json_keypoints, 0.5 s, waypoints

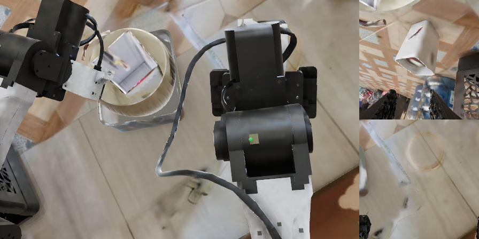R 374 -193 297, 56 -1 -83, 0 -100 1, 93. L 438 202 236, 36 50 -79, -93 30 -23, 34. Camera 146 -198 861, 28 21 -93, 6 -98 -20
{"right": {"points": [307.0, -192.6, 396.0, 374.4, -136.8, 296.3, 374.3, -249.9, 297.0]}, "left": {"points": [394.6, 141.6, 330.7, 412.7, 210.0, 230.1, 462.4, 194.0, 242.5]}}

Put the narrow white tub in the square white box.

{"right": {"points": [306.9, -192.4, 396.2, 374.3, -136.2, 296.5, 374.3, -250.2, 297.3]}, "left": {"points": [442.8, 271.1, 274.0, 429.2, 337.6, 171.4, 478.2, 351.8, 188.2]}}
